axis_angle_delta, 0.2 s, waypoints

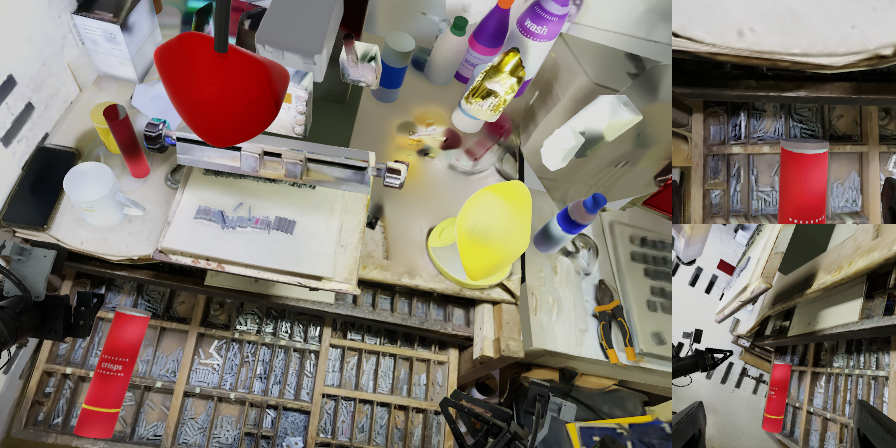R 282 -166 115, 52 83 -19, 38 -43 -82, 73. L 283 431 23, 62 4 -79, 15 -99 6, 98. Camera 143 50 732, 50 2 -87, 26 -96 13

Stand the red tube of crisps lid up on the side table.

right position: 0.0 0.0 0.0; rotation: 0.33 -0.06 0.94 0.4; gripper: 7.4
left position: -3.9 -1.1 -3.0; rotation: 0.33 -0.37 -0.87 2.3; gripper: 9.8
